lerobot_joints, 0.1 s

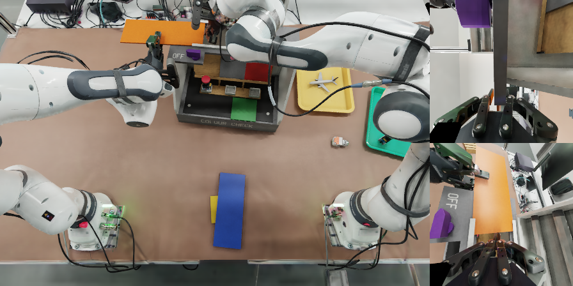R joints 28 26 21 -81 -18 137 -33, 587 46 372, 39 32 -86, 92 -12 37, 0. L joints -34 -4 -5 -141 140 125 -66, 571 227 359, 99 -12 -1, -1 -1 -100, 30. Camera -88 16 1042, 35 1 -94, 0 -100 -1
{"right_j1.pos": 27.6, "right_j2.pos": 26.4, "right_j3.pos": 21.5, "right_j4.pos": -81.4, "right_j5.pos": -17.9, "right_j6.pos": 137.0, "right_j7.pos": -32.5, "right_grip.pos": 0, "left_j1.pos": -33.5, "left_j2.pos": -3.7, "left_j3.pos": -5.2, "left_j4.pos": -141.3, "left_j5.pos": 139.6, "left_j6.pos": 125.4, "left_j7.pos": -66.2, "left_grip.pos": 36}

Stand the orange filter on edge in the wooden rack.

{"right_j1.pos": 27.6, "right_j2.pos": 26.4, "right_j3.pos": 21.5, "right_j4.pos": -81.4, "right_j5.pos": -17.9, "right_j6.pos": 137.0, "right_j7.pos": -32.5, "right_grip.pos": 0, "left_j1.pos": -33.4, "left_j2.pos": -3.8, "left_j3.pos": -5.2, "left_j4.pos": -141.5, "left_j5.pos": 139.9, "left_j6.pos": 125.3, "left_j7.pos": -66.2, "left_grip.pos": 32}
